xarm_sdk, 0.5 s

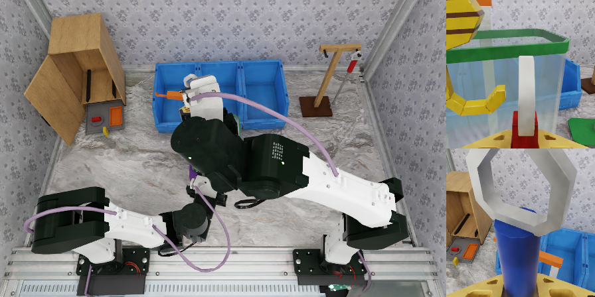R 203 45 472, 91 32 -26, 33 -94 2, 16. L 205 15 204, 97 -26 0, -26 -97 0, 12. Camera -153 -5 943, 49 0 -87, 0 -100 0
right.set_servo_cartesian([203.2, 45.1, 471.7, 176.4, -74.7, 22.8])
right.set_gripper_position(144)
left.set_servo_cartesian([204.8, 15.2, 204.4, 65.4, -89.8, 99.7])
left.set_gripper_position(106)

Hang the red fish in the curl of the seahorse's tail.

right.set_servo_cartesian([203.1, 45.4, 471.8, 176.5, -74.7, 22.7])
right.set_gripper_position(0)
left.set_servo_cartesian([208.4, 34.6, 203.8, 106.6, -89.6, 65.5])
left.set_gripper_position(53)
